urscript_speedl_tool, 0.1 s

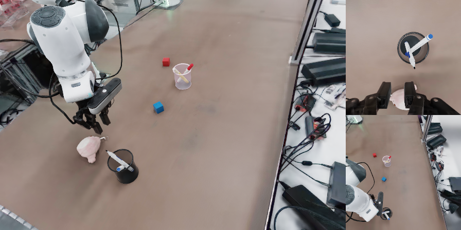R -292 541 466, -4 100 0, -45 -2 -89, 22. Camera 751, -8 74 67, 99 11 0

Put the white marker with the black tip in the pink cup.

speedl(in_tool([0.015, 0.042, 0.030, 0.00, 0.02, -0.28]), a=5)
rq_move(148)
